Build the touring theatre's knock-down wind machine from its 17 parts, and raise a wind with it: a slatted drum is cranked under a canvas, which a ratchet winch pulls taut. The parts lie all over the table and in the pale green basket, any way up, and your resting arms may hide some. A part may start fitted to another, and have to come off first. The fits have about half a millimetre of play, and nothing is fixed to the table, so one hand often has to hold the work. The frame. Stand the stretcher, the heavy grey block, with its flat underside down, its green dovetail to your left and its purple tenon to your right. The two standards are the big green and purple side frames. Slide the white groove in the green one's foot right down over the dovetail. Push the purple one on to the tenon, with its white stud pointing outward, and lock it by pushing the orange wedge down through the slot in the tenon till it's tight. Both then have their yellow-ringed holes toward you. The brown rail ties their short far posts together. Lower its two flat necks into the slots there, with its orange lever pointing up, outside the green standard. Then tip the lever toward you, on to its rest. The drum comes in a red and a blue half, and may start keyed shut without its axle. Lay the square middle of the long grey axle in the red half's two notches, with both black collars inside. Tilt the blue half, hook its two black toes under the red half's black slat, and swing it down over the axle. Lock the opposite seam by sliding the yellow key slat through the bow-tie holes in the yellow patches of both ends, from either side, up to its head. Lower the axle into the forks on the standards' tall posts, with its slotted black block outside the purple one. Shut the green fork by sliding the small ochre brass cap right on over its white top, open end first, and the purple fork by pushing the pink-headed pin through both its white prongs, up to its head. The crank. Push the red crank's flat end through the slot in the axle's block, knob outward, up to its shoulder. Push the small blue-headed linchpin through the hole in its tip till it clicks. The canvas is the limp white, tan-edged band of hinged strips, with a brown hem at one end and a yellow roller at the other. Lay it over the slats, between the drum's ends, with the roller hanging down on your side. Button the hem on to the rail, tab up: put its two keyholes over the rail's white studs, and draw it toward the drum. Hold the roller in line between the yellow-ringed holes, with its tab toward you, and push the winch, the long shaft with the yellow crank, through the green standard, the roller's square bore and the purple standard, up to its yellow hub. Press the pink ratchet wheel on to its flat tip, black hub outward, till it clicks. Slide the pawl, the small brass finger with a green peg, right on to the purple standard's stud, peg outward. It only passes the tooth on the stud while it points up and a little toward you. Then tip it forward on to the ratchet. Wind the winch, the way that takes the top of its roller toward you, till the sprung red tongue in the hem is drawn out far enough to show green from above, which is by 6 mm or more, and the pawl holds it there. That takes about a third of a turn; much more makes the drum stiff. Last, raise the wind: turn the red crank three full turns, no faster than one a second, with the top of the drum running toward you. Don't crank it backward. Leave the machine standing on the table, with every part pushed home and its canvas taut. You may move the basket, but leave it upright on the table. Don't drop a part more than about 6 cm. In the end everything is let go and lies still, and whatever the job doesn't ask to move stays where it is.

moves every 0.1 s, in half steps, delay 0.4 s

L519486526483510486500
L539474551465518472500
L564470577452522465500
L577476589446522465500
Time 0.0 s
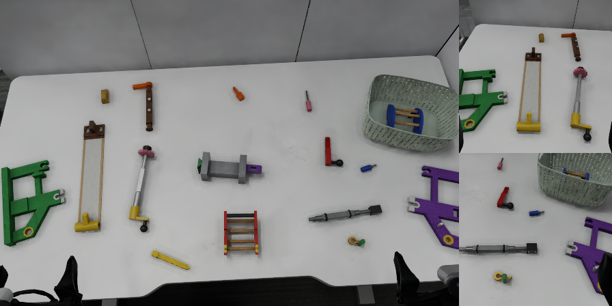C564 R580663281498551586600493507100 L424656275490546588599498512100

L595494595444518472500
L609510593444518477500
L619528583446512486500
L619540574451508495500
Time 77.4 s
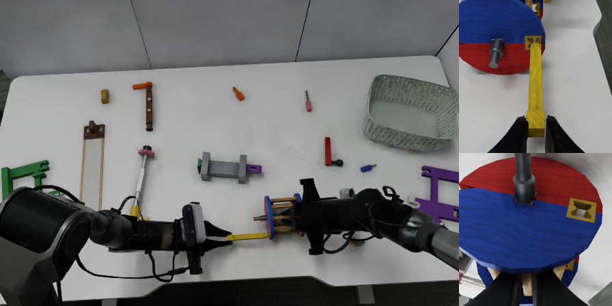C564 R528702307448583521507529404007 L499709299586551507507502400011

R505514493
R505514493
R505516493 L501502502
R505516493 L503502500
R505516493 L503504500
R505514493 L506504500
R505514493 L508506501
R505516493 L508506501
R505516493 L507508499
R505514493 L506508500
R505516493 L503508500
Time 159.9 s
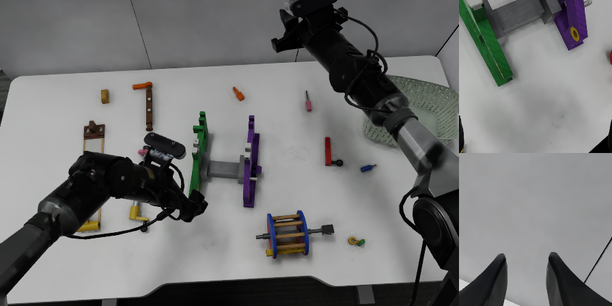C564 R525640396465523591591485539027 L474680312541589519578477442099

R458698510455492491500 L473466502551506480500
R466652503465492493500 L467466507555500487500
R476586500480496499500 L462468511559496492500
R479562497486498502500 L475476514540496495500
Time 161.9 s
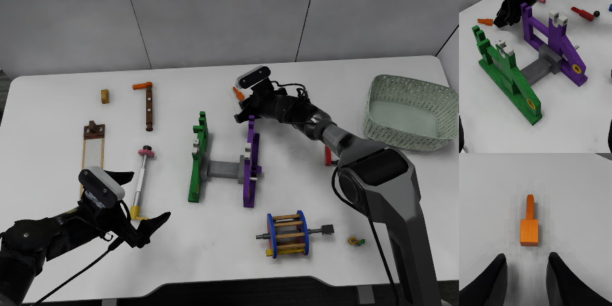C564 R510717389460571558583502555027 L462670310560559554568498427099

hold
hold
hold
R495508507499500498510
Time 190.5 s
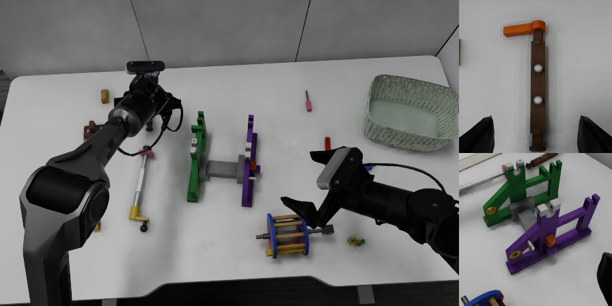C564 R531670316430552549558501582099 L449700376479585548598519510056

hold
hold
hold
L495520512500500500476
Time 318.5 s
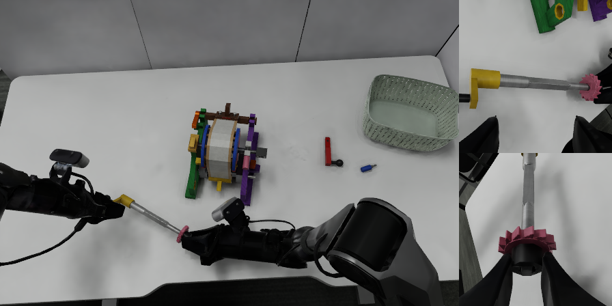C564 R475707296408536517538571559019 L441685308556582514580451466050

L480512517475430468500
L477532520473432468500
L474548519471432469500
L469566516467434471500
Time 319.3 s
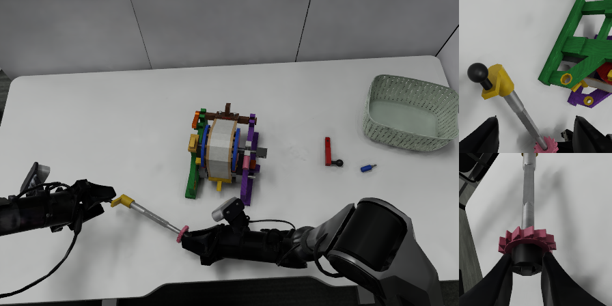C564 R475707296408536517538571559019 L436690312561568541553426543050

L497512497495494497500
L498512494496496498500
L498512494496496498500
L499510496
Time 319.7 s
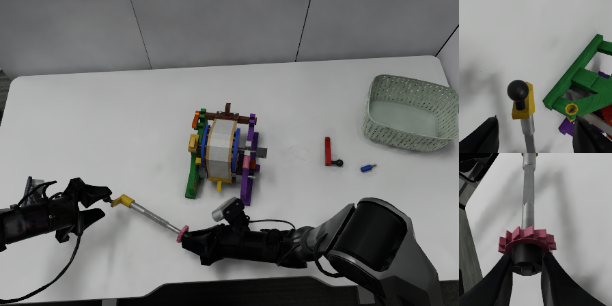C564 R475707296408536517538571559019 L434695313558567546539428558050

L499506498
hold
hold
hold
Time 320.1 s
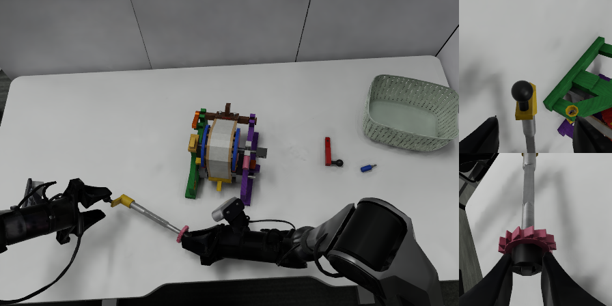C564 R475707296408536517538571559019 L433696313558568546537428559050

hold
L512520508499500498486
L523536515496498495486
L523532515497500497494
L526528515
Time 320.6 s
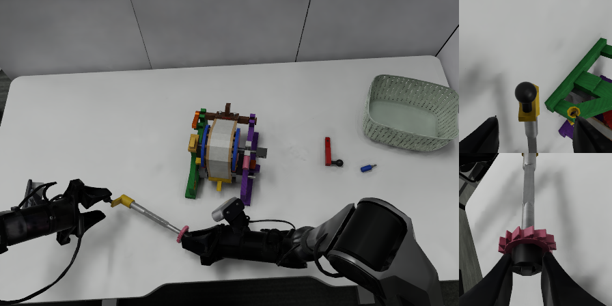C564 R475707296408536517538571559019 L433697313558568546536429560050

L524524516499502498500
L522522513
L520518511
L518514511
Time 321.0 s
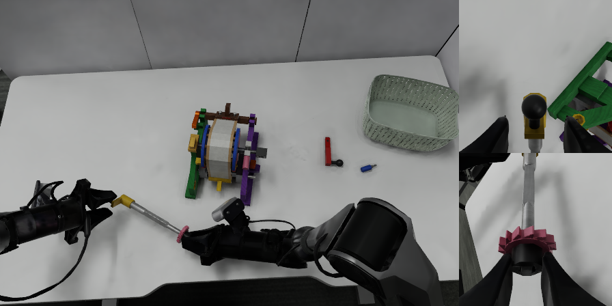C564 R475707296408536517538571559019 L435701314558568545534429562036

L518512511
L515510508
L515510508
L515510508
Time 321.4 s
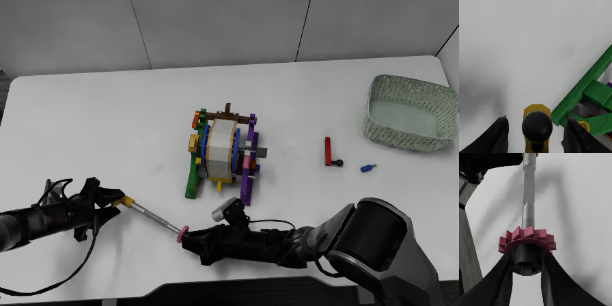C564 R475707296408536517538571559019 L438705316558568545533430563036

L514506507
L510502505
L508500503
L507500502
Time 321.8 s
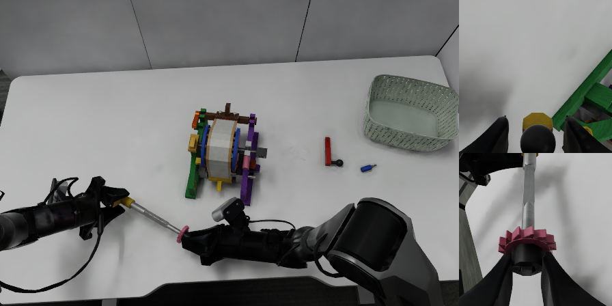C564 R475707296408536517538571559019 L440708318558568545533430563036

L507498502
L506498500
L504498502
L501498502503500500464
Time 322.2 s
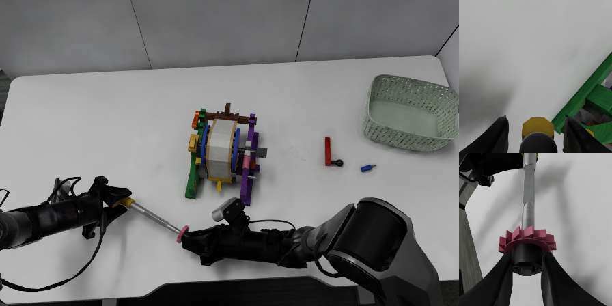C564 R475707296408536517538571559019 L441708318558568545533430563036

L501498502503500500464
L501498502502500499480
L500500500500500500481
L500500500500500500481
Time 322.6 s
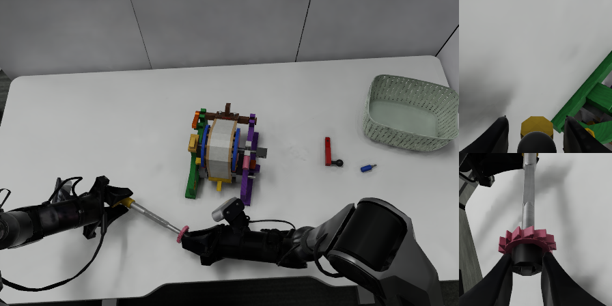C564 R475707296408536517538571559019 L441708318559568545534430562021

L500500500500500500481
L499498498
L499496498
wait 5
R504500499
R507500496
R513502491
R519502489
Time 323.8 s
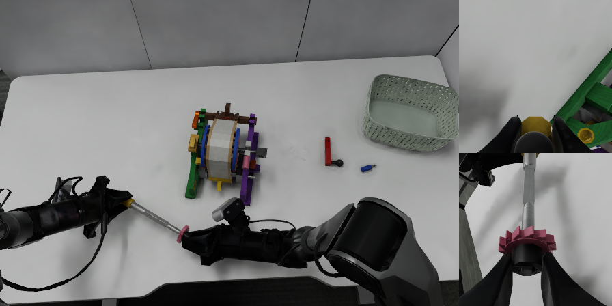C564 R475707296408536517538571559019 L441708319559567545534429562020

R518502490
R521504490 L494500505
R523506490 L492500507
R523504490 L490502506
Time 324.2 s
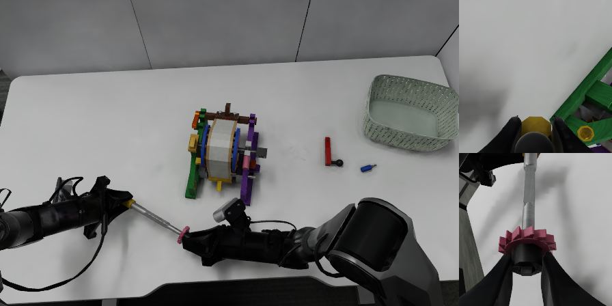C564 R476706296408535517538571559019 L442708318559567544534429562020

R525506489 L487502509
R526506488 L482502510504496505490
R526506488 L479504513502494506490
R525508489 L476504515502492506490
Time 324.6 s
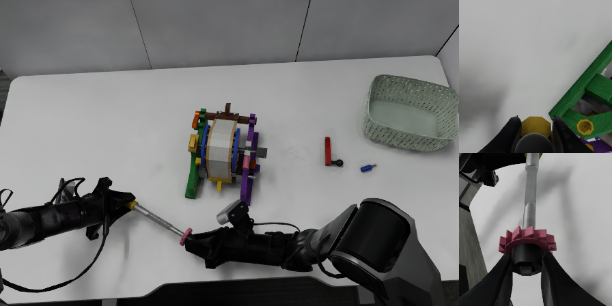C564 R478706294407534517537571559019 L444708317562566543534429562020

R522508492 L473506518502492509490
R518508493 L470506520502490509490
R516508494 L467506520502490509490
R513508494 L467506520502490509490
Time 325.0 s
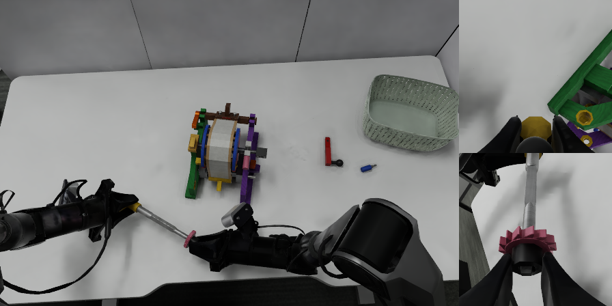C564 R479705293407533517537571560019 L446707316564565541533428561020

R513508494 L467508520502488509490
R513508494 L466508522503488510490
R513510494 L466508522503490510490
R513510494 L466508522503490510490
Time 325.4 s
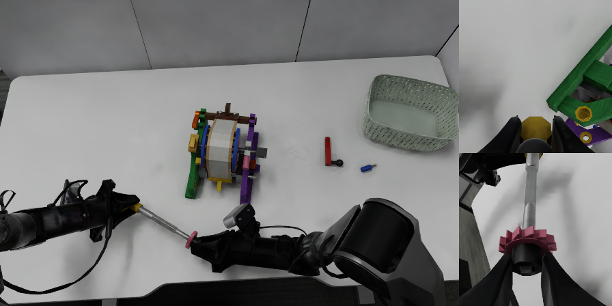C564 R480705293407533517537571560019 L447707315565564541533428561020

R508518493498498491490 L461508528505480515490
R502526493495496488490 L455510533506472519490
R502526493495496488490 L455510533503474519490
R505524488494496490490 L456508532502478514490
R503516482496494493490 L468504525501484507490
R501514480498494494490 L474500522502488506490
R504516483498494494490 L479498521503488503490
R505518485496496493490 L482496518503490503490
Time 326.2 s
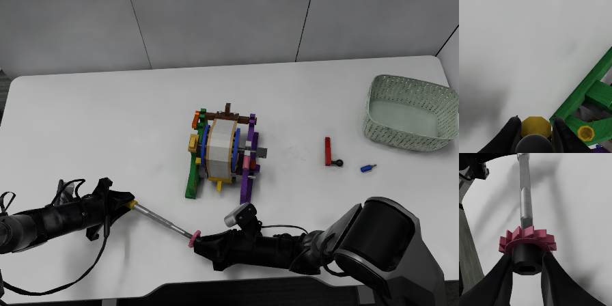C564 R481708294409538518540570558019 L442708318557568546534429562020

R508518485496496493490 L482496518503492503490
R510520487495498491490 L480496517503492503490
R511522485495498491490 L480496517504492502490
R509520489495498491490 L485496513503492500490
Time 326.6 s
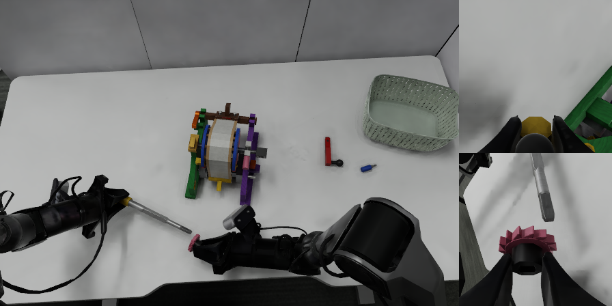C564 R481708292409538515539570560019 L439709320552570549533431564020

R508518491496498493490 L491496511503494500490
R506516492496500493490 L494496511
R506516495496500493490 L495498510
R506516495496500493490 L495496510
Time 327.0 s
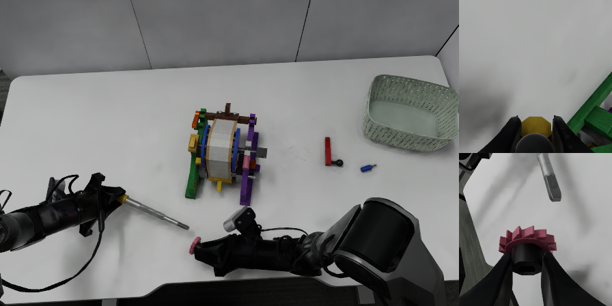C564 R482709291409539513539570560019 L437709321549570551532431565020

R506516495498500494490 L495496510
R505512496 L495498507
R503508497 L498498504
R503508497
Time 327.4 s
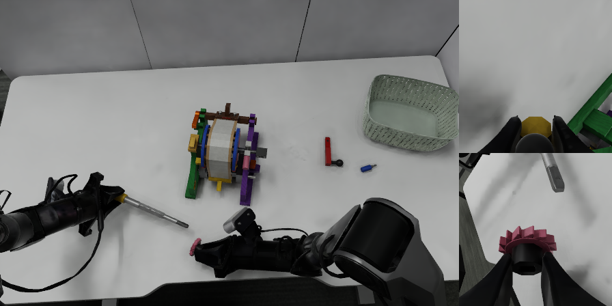C564 R482710290409540513540570560019 L437709322549570552531430565020

R502506499
R502504499
hold
hold
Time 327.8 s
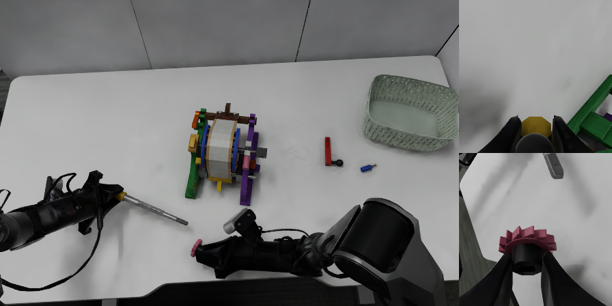C564 R482710290410542513540570559019 L436708322548570553531430564020

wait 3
R513456534503514500490
R525412566507528502490
R542380585507540505490
R554370593505546506490
R571382589498550504490
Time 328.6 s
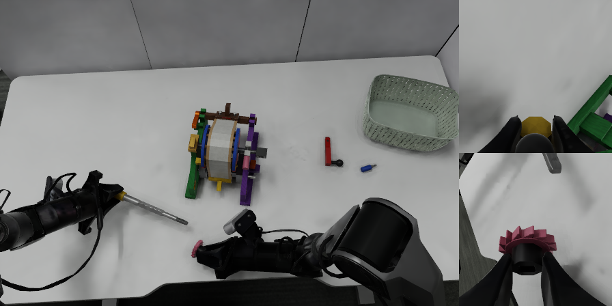C564 R483710290411543513542569559019 L436708322548570553531430565020

R583396584494552502490
R595436589483558499490
R606470596475562495490
R615500594465566493490
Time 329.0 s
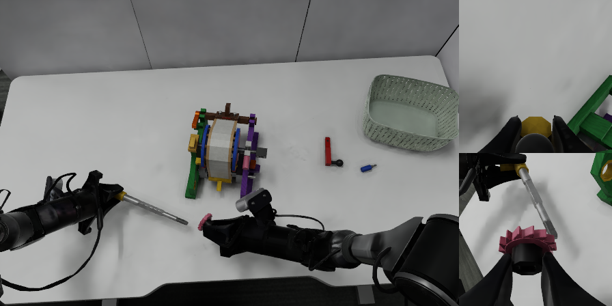C564 R489693301414540531551568553020 L436708322548570553531430565020

R620512587461568491490
R619510571458566497490
R619508559456564501490
R612506538454562505490
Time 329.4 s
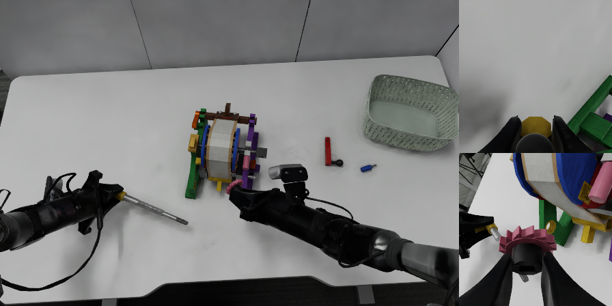C564 R504684315429546552566569529020 L436708323548570553531430564020

R607506524451562508490
R597502506449558512490
R588498492449556517490
R571492476449550523490
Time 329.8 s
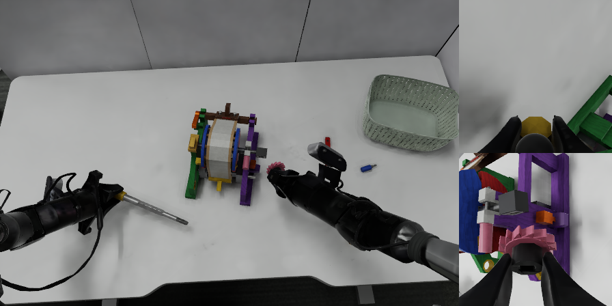C564 R527689326455566560571567479020 L436708323548570553531430564020

R559486465447548527490
R544476457446546533490
R531468450448544537490
R511482454446540538490
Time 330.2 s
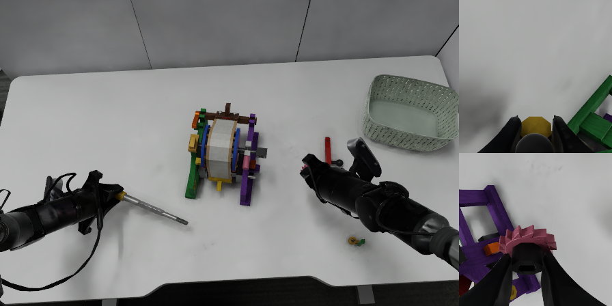C564 R541691326469579552556560443020 L436708323548570553531430564020

R496500459445538540490
R482546473443536535490
R474590485441536530490
R477610491447532522490
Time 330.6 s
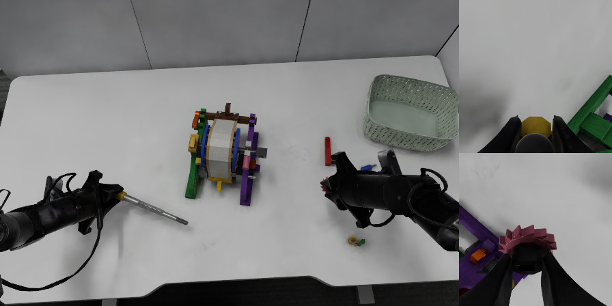C564 R549689318467588534530544415020 L436708323548570553531430564020

R482616492453530516490
R492592497472522511490
R496570501484514506490
R498544504495508504490
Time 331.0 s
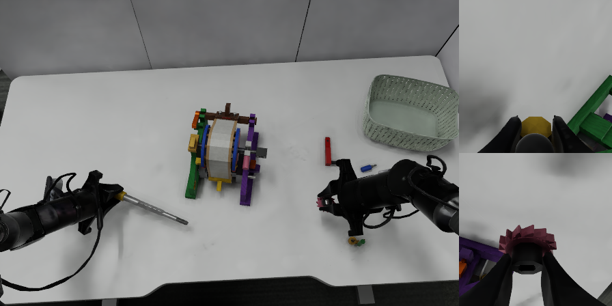C564 R547699312456589512505516401020 L436708323548570553531430564020

R498528504
R501514504
R501506504
hold
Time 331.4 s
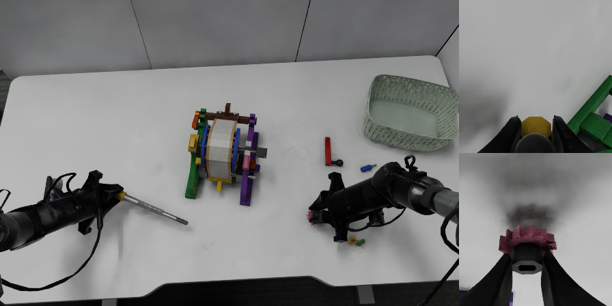C564 R545714311453588502494499400020 L436708323548570553531430564020

hold
hold
hold
hold
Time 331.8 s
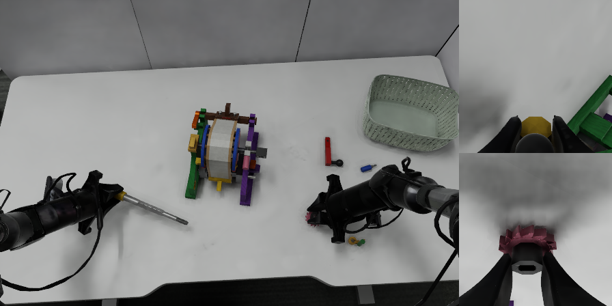C564 R545717311452588503494499400020 L436708323548570553531430564020

hold
hold
hold
R502502499499500498514 L500502506487498498490
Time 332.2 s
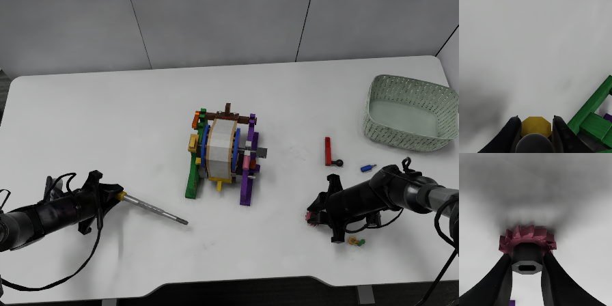C564 R545717312452588503492499400020 L436708323548570553531430564020

R502502499499500498513 L500506513476496494490
R511476498500498500510 L494508518466492495490
R523448499 L493514516462492496490
R513440494502484496500 L485518516460486500490
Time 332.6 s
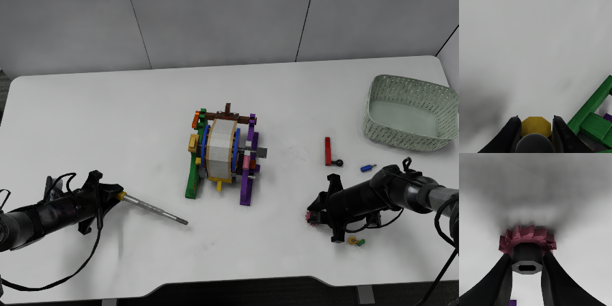C564 R545717312452588503492499400020 L436708323548570553530430565020

R499444490502472490500 L480520517461484504490
R482460489504456483500 L471518522465480509490
R469472485502446477500 L465516527468478512490
R463480487505438472500 L467512529473476515490
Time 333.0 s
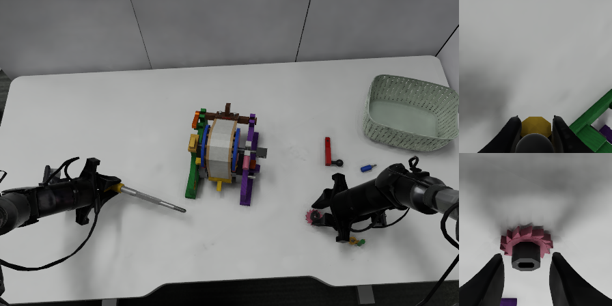C564 R548713311453588502493498400031 L434708327547577543525442577020

R461484489507436468500 L471510528479476515490
R464486494510438462519 L497510515485482510490
R466484500513440460519 L521510503491490505490
R465478512519442460509 L523510496495496504490
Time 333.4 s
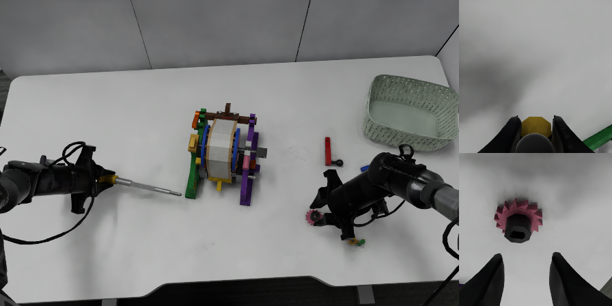C564 R544709309464593492521499402031 L429708332538586535518457588020

R465474517523444459500 L513510497
R458466525530446461500 L502510496
R452460530536448462500 L499508496
R439452537542452463500 L499508496
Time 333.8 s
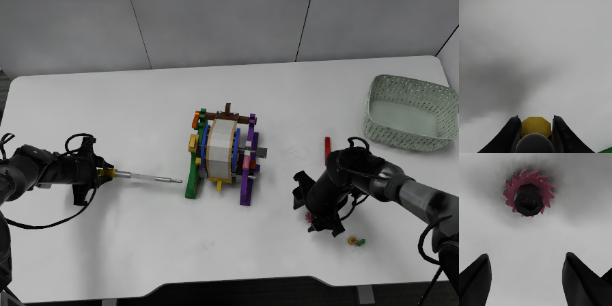C564 R538708308488599489554497416049 L431708334533589532513462592020

R430448539547454465500 L500508494
R413458537551456470500 L499506496
R401468535553456473500 L499504496
R382482528556456479500
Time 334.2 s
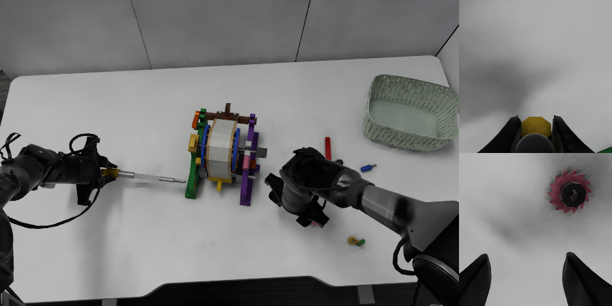C564 R532705311507600502574496433050 L431709335532589532513462592020

R369490523557456483500
R358492506556454489500
R350490494554454496500
R395484495538468501500
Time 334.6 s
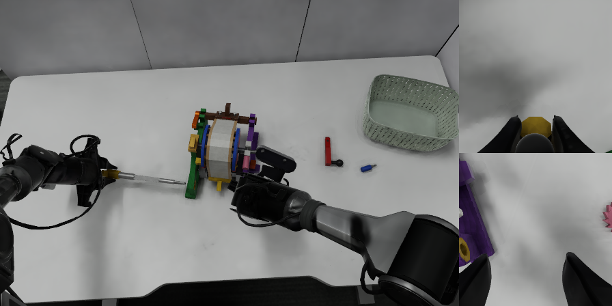C564 R517702317520593532589496456050 L431709334531590531513463592020

R442478500522484505500
R475476505511496506500
R487476506507500505500
R488478505507500505500
